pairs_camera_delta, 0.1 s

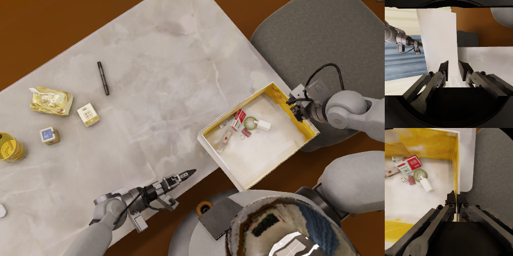R 329 -63 1225, -20 -6 98, 78 -61 12, 5. L -1 144 1206, 84 -38 40, -26 37 89, 26. Camera 1300, 0 -25 -97

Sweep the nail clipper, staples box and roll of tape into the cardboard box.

R: position x=-26 y=-43 z=+14 rotation rx=+0.4 ry=+0.7 rz=-0.3 grip=-5 | L: position x=+0 y=+0 z=+0 rotation rx=+0.0 ry=-0.1 rz=+0.0 grip=+1
